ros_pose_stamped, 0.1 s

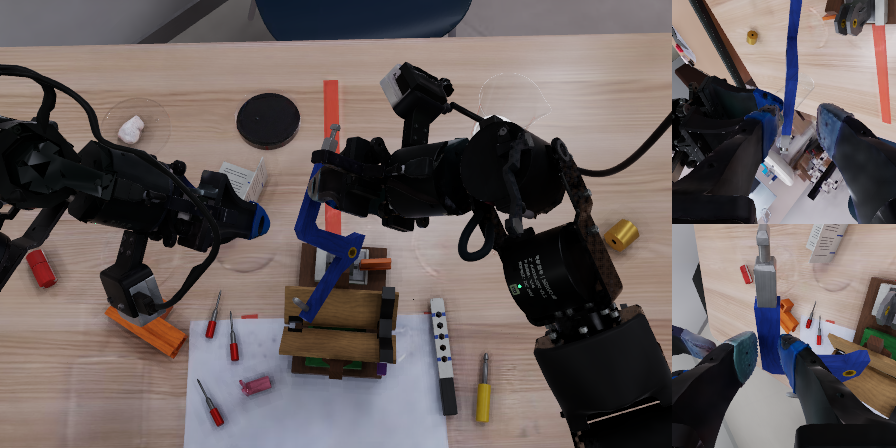R 364 7 231, 22 70 -68, 0 -70 -71, 13. L 329 69 250, 2 -71 -71, 40 65 -64, 24. Camera 125 2 814, 33 -1 -94, -3 -100 0
right_pose: {position: {x: 0.3635, y: 0.0071, z: 0.2310}, orientation: {x: -0.917, y: 0.040, z: -0.101, w: 0.384}}
right_gripper: {position: 0.0134}
left_pose: {position: {x: 0.3294, y: 0.0691, z: 0.2495}, orientation: {x: 0.186, y: 0.905, z: -0.372, w: 0.089}}
left_gripper: {position: 0.0238}

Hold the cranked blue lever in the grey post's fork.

right_pose: {position: {x: 0.3653, y: 0.0072, z: 0.2356}, orientation: {x: -0.915, y: 0.038, z: -0.106, w: 0.387}}
right_gripper: {position: 0.0000}
left_pose: {position: {x: 0.3303, y: 0.0589, z: 0.2475}, orientation: {x: 0.209, y: 0.903, z: -0.363, w: 0.097}}
left_gripper: {position: 0.0249}
